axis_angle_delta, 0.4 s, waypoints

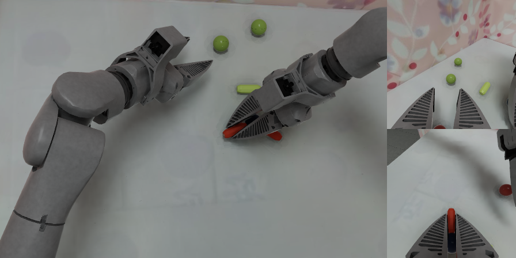R 466 -43 30, -18 50 -85, 94 34 0, 16. L 617 31 65, 50 -59 -63, -77 -64 -1, 56. Camera 285 132 799, 23 -11 -97, -8 -99 9

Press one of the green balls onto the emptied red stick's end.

right position: 0.0 0.0 0.0; gripper: 0.0
left position: 1.4 -3.6 -1.3; rotation: -0.24 -0.13 0.96 5.2; gripper: 5.6
